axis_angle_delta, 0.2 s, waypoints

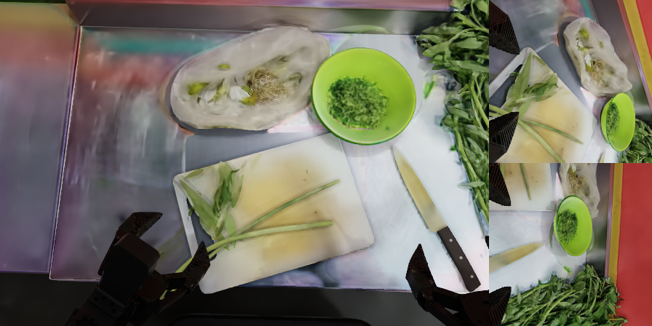R 283 -219 141, 83 12 -54, 14 -99 0, 95. L 283 168 110, 66 -36 -66, -52 -85 -6, 73. Camera 172 71 890, 27 1 -96, 3 -100 0

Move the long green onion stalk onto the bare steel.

left position: 0.4 -2.3 -0.8; rotation: 0.26 0.25 -0.93 9.7; gripper: 5.8
